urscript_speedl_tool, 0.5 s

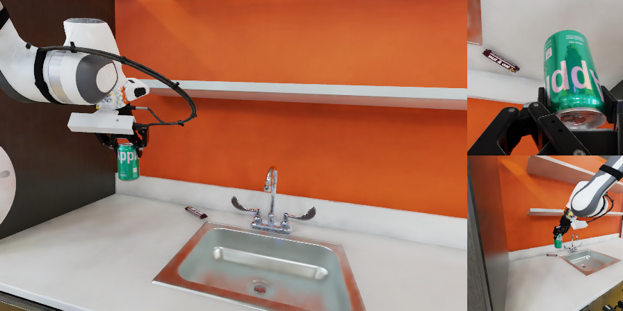R -294 120 686, 0 84 55, -100 1 -2, 58. Camera 401, 1 16 99, 100 -6 0

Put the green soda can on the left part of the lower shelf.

speedl(in_tool([-0.181, -0.033, -0.147, 0.03, 0.01, 0.05]), a=5)
rq_move(203)
